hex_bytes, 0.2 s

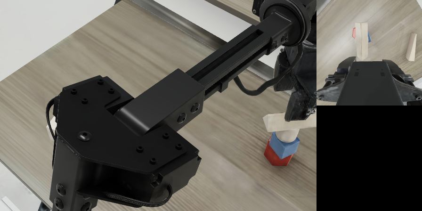R 162 425 373, 0 100 -1, 13 -1 -99, 41. Camera 595, 0 76 65, 100 0 0

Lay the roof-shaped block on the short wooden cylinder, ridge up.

done
